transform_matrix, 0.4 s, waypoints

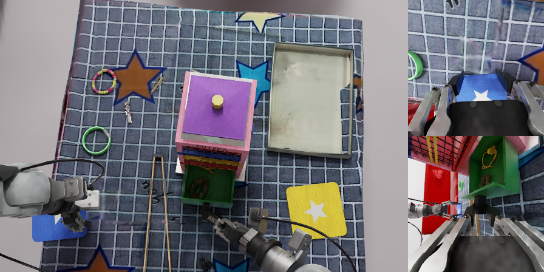R 256 1 59, 48 71 -51, -5 -56 -83, 27. L 263 289 10, 2 -14 -99, -99 -15 1, 69. Camera 137 3 1155, 27 1 -96, 4 -100 0
right matrix: 0.874 -0.052 0.483 0.256 -0.426 -0.558 0.712 0.001 0.232 -0.829 -0.510 0.059; gripper: 0.027
left matrix: 0.150 -0.989 0.015 0.263 -0.979 -0.150 -0.136 0.289 0.137 0.005 -0.991 0.010; gripper: 0.069

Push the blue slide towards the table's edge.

right matrix: 0.873 -0.047 0.486 0.209 -0.429 -0.550 0.717 0.007 0.233 -0.834 -0.500 0.065; gripper: 0.000
left matrix: 0.151 -0.988 0.015 0.263 -0.979 -0.151 -0.135 0.289 0.136 0.005 -0.991 0.010; gripper: 0.070
